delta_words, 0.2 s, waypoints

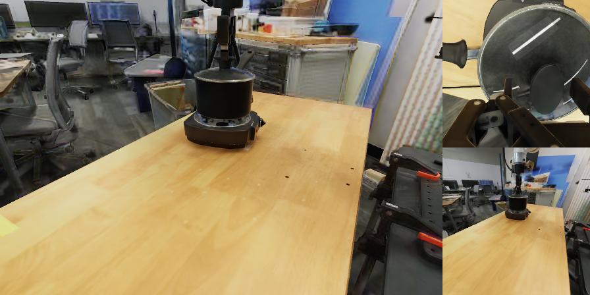R 16 95 732, 0 100 2, -18 2 -98, 66. Camera 331, 1 45 89, 100 -1 0

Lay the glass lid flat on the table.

R left 7 down 5 near 6 tipnear 1 ccw 1 close 1
